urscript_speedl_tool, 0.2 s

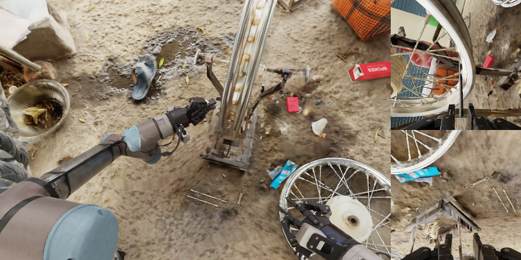R 218 596 -49, -38 77 52, -80 0 -60, 31. L 15 625 293, 85 20 48, -6 96 -28, 20. Camera 851, -7 95 30, 100 7 0

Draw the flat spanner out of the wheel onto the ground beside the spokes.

speedl(in_tool([0.000, 0.000, 0.000, 0.00, 0.00, 0.00]), a=5) # right
rq_move(164) # right
speedl(in_tool([0.011, 0.007, 0.074, 0.16, 0.01, 0.13]), a=5) # left
rq_move(197) # left
